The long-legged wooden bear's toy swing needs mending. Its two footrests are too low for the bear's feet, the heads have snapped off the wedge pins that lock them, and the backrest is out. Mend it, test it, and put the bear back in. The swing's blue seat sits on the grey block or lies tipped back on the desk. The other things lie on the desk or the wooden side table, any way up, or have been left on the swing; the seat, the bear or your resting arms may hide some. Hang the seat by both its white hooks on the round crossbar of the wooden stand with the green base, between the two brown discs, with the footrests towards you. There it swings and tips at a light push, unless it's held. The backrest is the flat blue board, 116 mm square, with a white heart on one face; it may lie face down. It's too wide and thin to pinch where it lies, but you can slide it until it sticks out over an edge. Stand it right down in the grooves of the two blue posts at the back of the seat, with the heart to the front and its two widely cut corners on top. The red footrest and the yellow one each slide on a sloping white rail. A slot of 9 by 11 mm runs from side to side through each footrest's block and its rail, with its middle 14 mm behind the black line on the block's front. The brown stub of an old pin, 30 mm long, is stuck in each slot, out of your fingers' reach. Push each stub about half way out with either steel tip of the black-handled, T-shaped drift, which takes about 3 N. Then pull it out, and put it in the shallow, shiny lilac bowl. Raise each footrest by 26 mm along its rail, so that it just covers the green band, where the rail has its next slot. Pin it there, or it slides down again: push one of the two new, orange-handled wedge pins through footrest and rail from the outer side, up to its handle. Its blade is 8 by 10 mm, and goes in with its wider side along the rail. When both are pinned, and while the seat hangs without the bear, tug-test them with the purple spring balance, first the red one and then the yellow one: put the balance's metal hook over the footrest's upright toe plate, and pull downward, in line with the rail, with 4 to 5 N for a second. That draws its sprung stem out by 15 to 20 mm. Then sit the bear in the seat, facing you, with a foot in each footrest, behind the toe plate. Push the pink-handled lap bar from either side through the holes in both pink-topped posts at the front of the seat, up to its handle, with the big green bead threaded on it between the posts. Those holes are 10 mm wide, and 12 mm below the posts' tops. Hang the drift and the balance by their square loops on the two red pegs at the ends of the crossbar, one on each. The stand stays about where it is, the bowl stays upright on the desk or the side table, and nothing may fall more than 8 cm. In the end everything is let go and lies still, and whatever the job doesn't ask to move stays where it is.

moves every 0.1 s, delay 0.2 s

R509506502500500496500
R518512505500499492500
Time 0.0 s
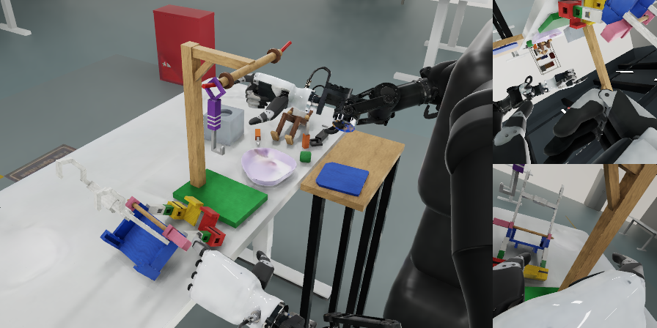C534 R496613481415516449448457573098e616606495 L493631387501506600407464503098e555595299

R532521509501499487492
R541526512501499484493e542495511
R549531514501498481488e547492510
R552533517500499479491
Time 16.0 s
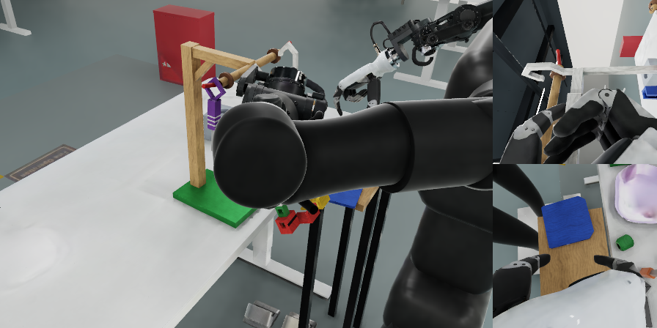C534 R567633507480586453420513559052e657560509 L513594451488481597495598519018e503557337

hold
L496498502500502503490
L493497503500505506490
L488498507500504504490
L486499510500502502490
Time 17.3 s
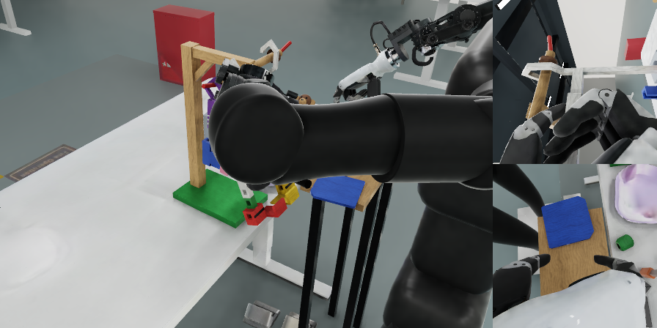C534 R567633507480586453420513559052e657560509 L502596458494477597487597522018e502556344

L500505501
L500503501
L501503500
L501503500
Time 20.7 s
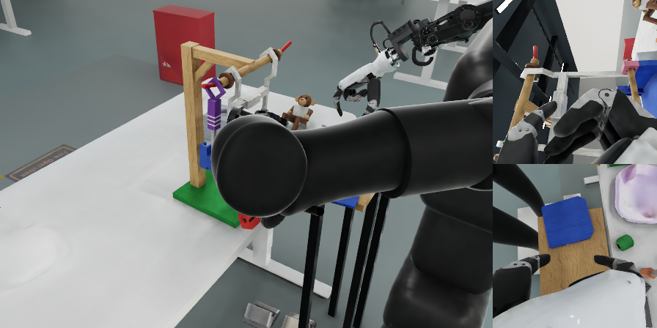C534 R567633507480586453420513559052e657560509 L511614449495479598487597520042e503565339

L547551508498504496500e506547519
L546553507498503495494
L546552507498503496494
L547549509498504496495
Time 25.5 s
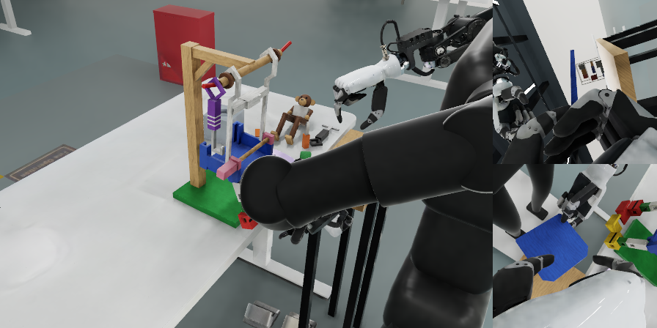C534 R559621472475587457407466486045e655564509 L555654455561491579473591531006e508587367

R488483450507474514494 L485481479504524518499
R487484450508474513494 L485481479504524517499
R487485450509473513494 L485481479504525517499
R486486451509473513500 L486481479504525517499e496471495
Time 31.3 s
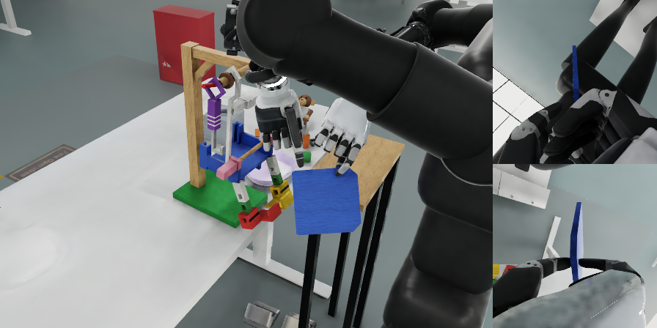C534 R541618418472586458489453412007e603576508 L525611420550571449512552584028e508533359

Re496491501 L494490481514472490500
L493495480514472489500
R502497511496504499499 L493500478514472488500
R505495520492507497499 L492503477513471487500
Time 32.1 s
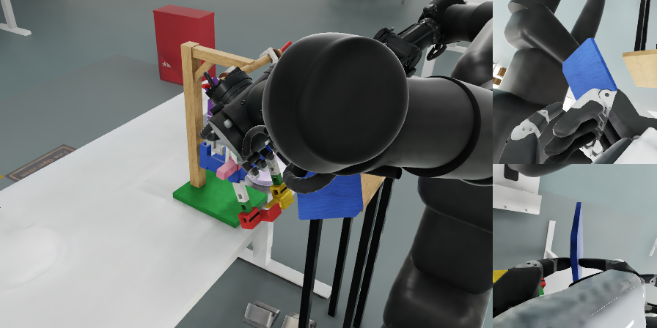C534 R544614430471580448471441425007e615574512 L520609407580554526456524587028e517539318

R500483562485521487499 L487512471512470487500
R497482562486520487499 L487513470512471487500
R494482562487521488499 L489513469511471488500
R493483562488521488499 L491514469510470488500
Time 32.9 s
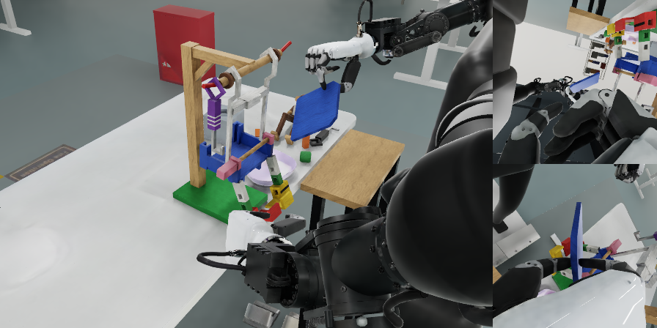C534 R542600477466567434420443484007e640562514 L511617386541511590411525538028e534545300

R481489557485520486499 L503504495502494497500
R475493551483520485499 L502503498
R465501530481517486499
R456506515479515487499e467518503
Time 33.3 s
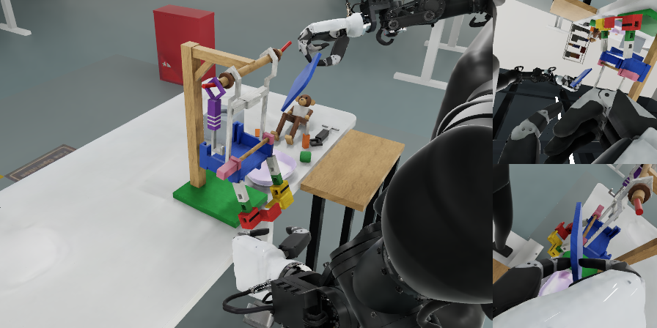C534 R535595500461559429409463519007e639561514 L512619383532506595409529529028e533545300

R454512498479511489499e463522502
R455513491481510491499
R461514486485507493499
R464509486488505495499
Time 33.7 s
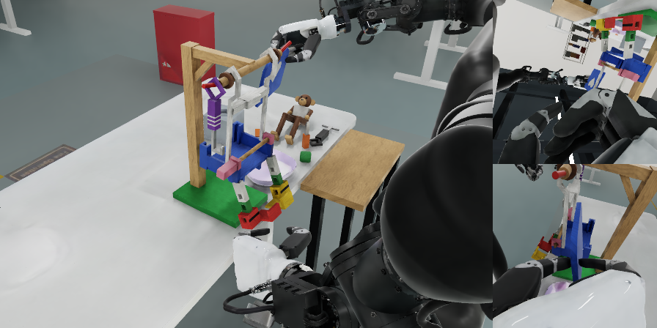C534 R518599502455544422411488544007e627567515 L512619383532506595409529529028e533545300

R470505479493503497499
R475501470
R477498465
R477498465
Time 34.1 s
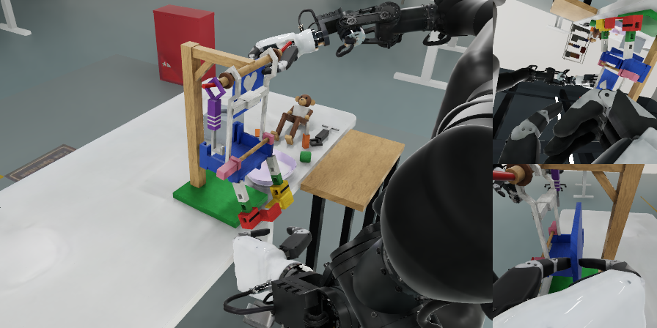C534 R506601494454536419413497549007e617572513 L512619383532506595409529529028e533545300

R479499467
R482501470
R486504476
R489506479
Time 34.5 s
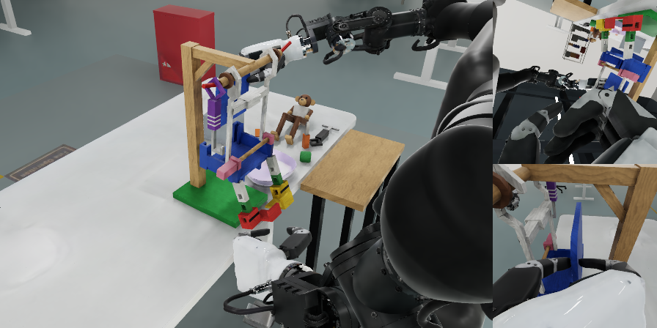C534 R498601481453536419413496549007e610574511 L512619383532506595409529529028e533545300

R494505488
R498502495
hold
hold
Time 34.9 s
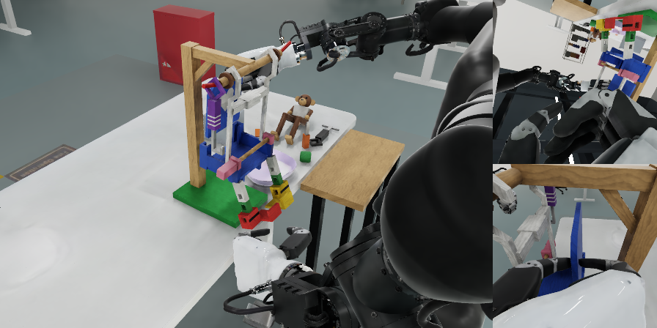C534 R496602476454536419412496548007e606575510 L512619383532506595409529529029e533545300

hold
hold
hold
hold
hold
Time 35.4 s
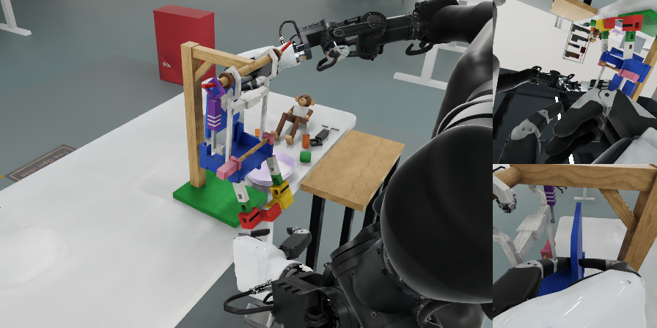C534 R495602476454536419413496548007e606574510 L512619383532506595409529529029e533545300

hold
R499505500500502499499
R499508500500503498499
R500507498
R500506498
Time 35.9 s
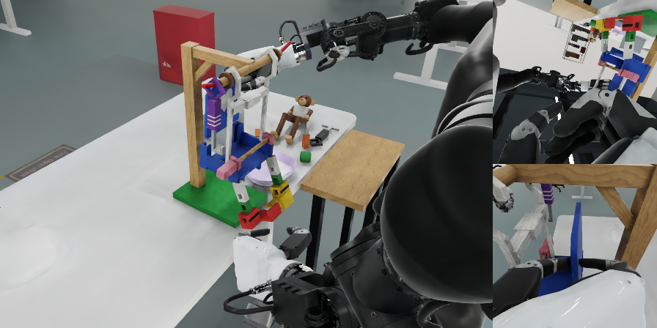C534 R495603476452537421414497551007e606574509 L512619383532506595409529529029e533545300

R500507499
R500508499
R500508500
R500509500
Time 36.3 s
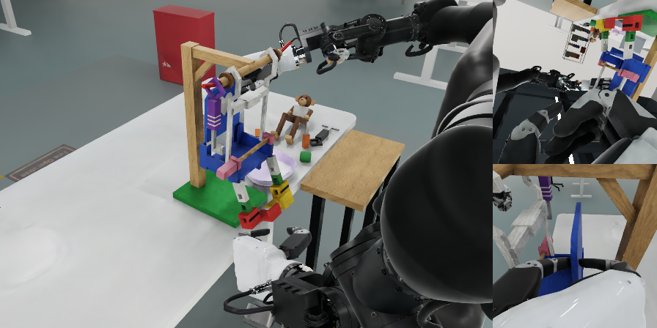C534 R495604476452537420414497551007e606575509 L512619383532506595409529529029e533545300

R500510500
R501510500
R502509500
R502508501
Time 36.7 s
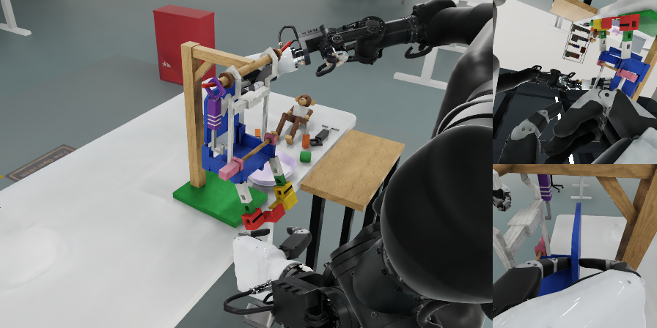C534 R494605476452536420414497550007e605576509 L512619383532506595409529529029e533545300

R501507501
R501506501
R501506501
R501506501
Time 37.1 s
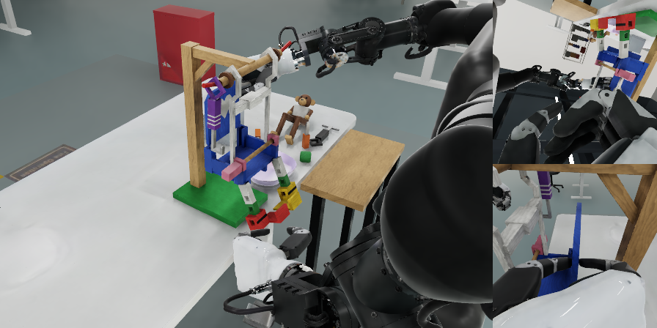C534 R494606476452537420414497551007e605576509 L512619383532506595409529529029e533545300

R501505501
R501504500
R501502500
R501502500
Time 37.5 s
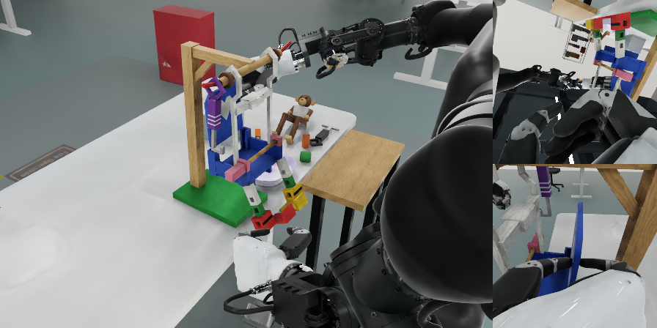C534 R495607476452537420414497551007e605576509 L512619383532506595409529529029e533545300

R501502500
R501502500
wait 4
R500496501
R500491501
R499490502
R497490502
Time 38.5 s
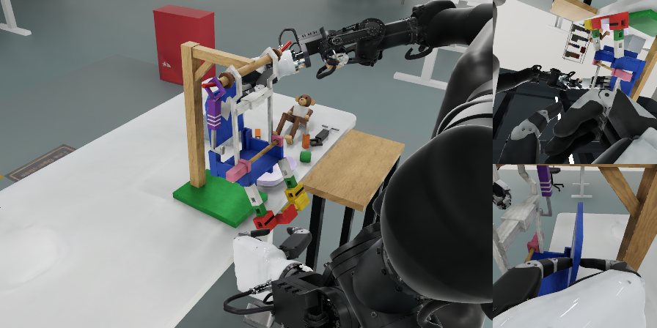C534 R495607476453538421414499551007e605576509 L512619383532506595409529529029e533545300

R497493500
R497497500
R498499499
R498501499
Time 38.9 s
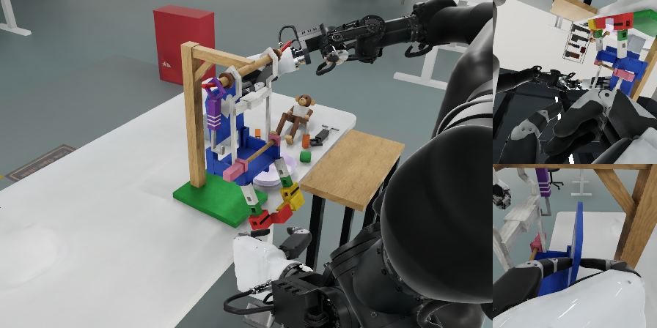C534 R495606477452538421414499551007e605575509 L512619383532506595409529529029e533545300

R499503499
R499504499
R500503499
R500502499
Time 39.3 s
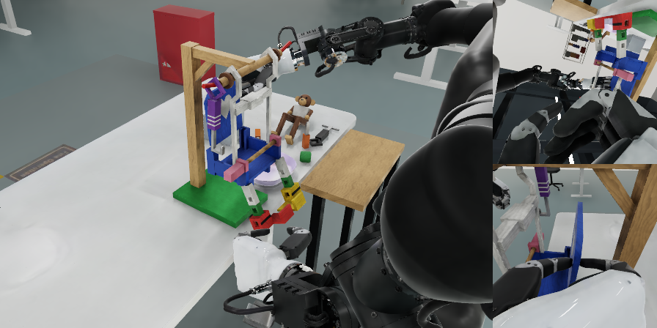C534 R494607477452537420414498551007e605576509 L512619383532506595409529529029e533545300

hold
hold
hold
hold
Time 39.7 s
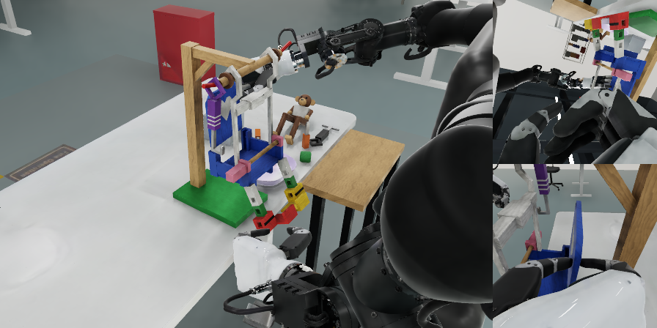C534 R494608476452538421414498551007e605576509 L512619383532506595409529529029e533545300

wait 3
R500493500
R500488500
R503487498
R505489496
R504493498
R501498501
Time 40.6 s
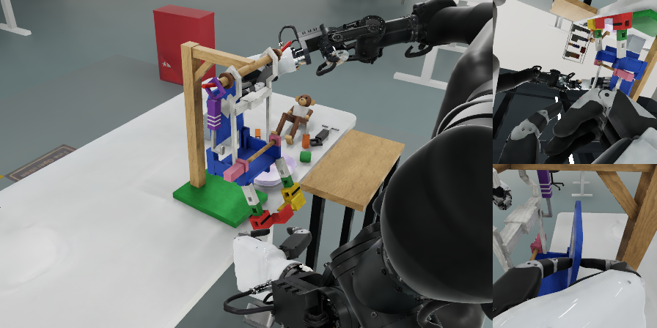C534 R496605475453538420414499550007e606575509 L512619383532506595409529529029e533545300

R499502501
R499503501
R499504500
R499504501
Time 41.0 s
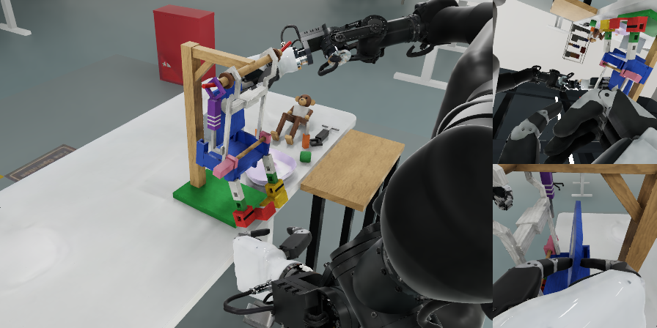C534 R496606475453538420414498551007e606576509 L512619383532506595409529529029e533545300

R499504501
hold
hold
hold
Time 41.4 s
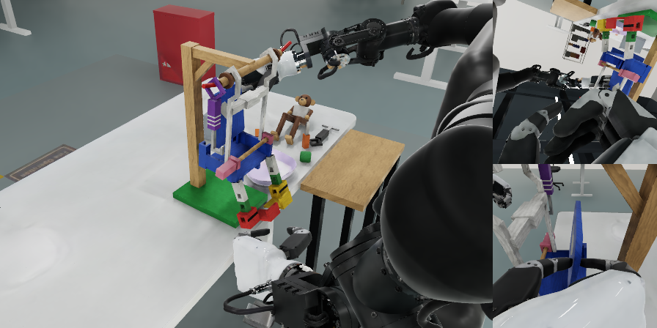C534 R496608475453538421414498551007e606576509 L512619383532506595409529529029e533545300

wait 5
R501502500
R501505499
R502507499
R501508499
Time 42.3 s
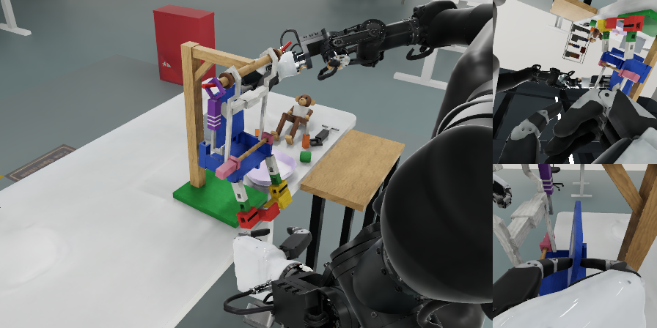C534 R496608475452537421414498551007e606577509 L512619383532506595409529529029e533545300

R500508500
R500507500
R500508499
R500509500
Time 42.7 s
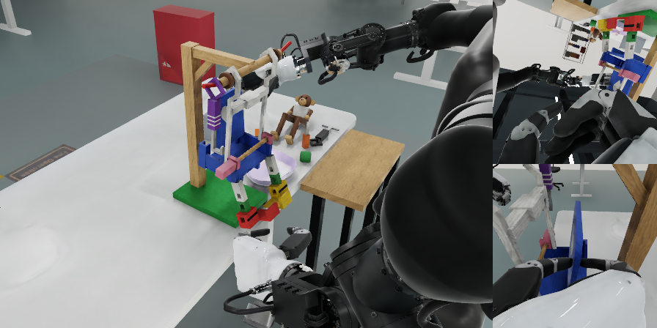C534 R496610475452537420414498551007e606578508 L512619383532506595409529529029e533545300

R501509501
R501508501
R500510501
R500509501
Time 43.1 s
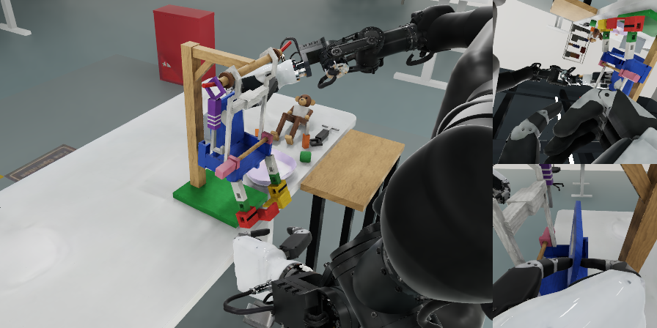C534 R496613475452537420414498550007e606579508 L512619383532506595409529529029e533545300

R500509501
R500509501
R501508501
R500500500
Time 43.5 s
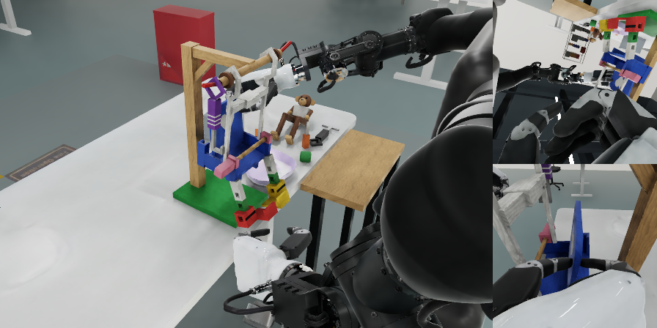C534 R495616475452537420414498551007e605580507 L512619383532506595409529529029e533545300

R500500500
hold
hold
R500500500500500500535
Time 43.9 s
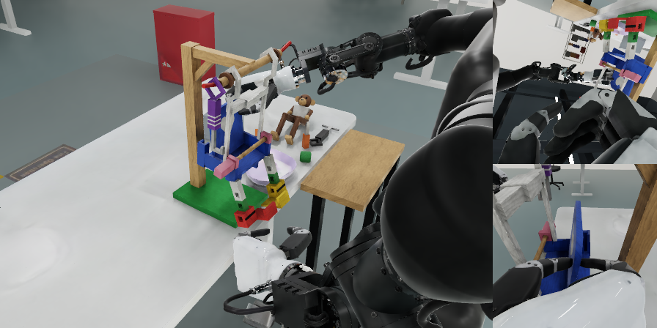C534 R495616475452537420414498551007e605581507 L512619383532506595409529529029e533545300

R500500500500500500535
R500500500500500500521
R500500500500500500506
hold
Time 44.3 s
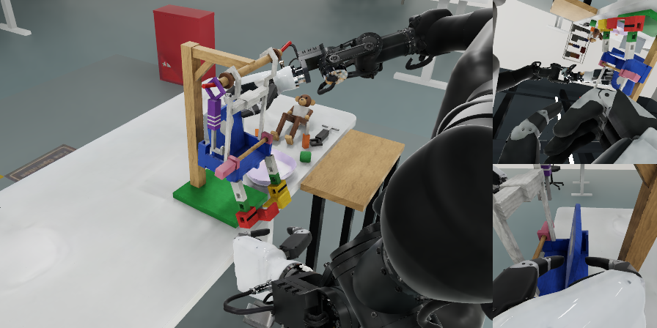C534 R495616475452537420414498551027e605581507 L512619383532506595409529529029e533545300

hold
hold
hold
hold
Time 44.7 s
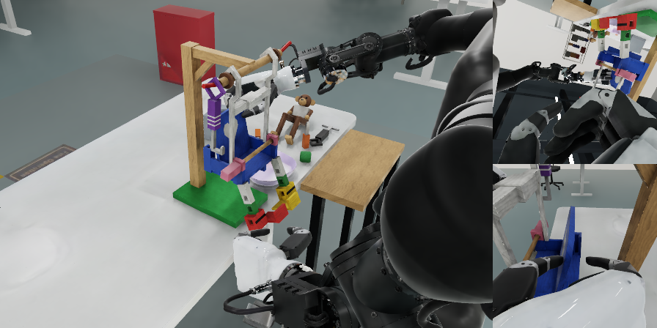C534 R495616475452537420414498551028e605581507 L512619383532506595409529529029e533545300

hold
hold
hold
hold
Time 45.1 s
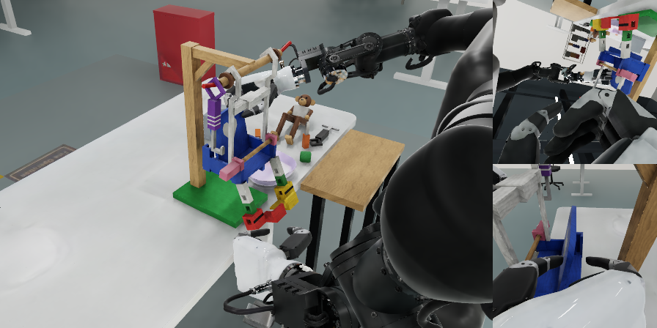C534 R495616475452537420414498551028e605581507 L512619383532506595409529529029e533545300

R501501500497500498500
R502502499495500495500
R502504500493501492500
R501503500491501491500
R501501500493500493500
R500500499495500495500
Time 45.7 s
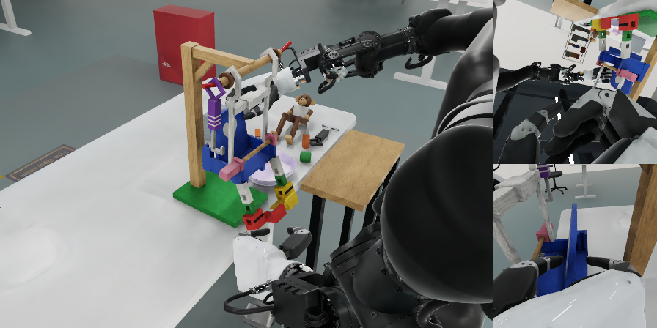C534 R497618475455534417415512551028e605581507 L512619383532506595409529529029e533545300

R499499499497500497468
R499499499499500499468
R499499500500500500491
hold
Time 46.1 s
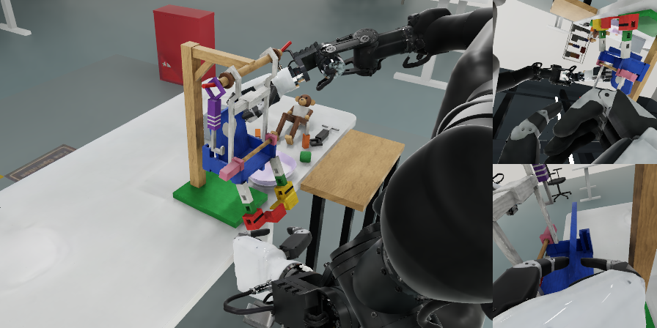C534 R497618474457532415415519550007e604580507 L512619383532506595409529529029e533545300

hold
hold
hold
hold
